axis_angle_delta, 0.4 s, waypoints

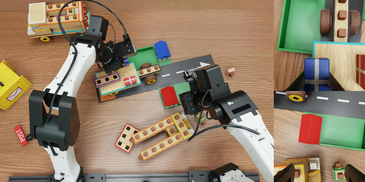R 268 -147 170, 39 16 -91, 35 -94 -1, 61. L 426 86 120, 18 -46 -87, -94 -33 -2, 25. Camera 31 40 899, 34 -1 -94, -2 -100 0

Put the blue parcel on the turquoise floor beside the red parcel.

right position: 0.0 0.0 0.0; gripper: 6.2
left position: -0.2 -0.7 -0.8; rotation: -0.46 0.20 -0.86 2.3; gripper: 0.0
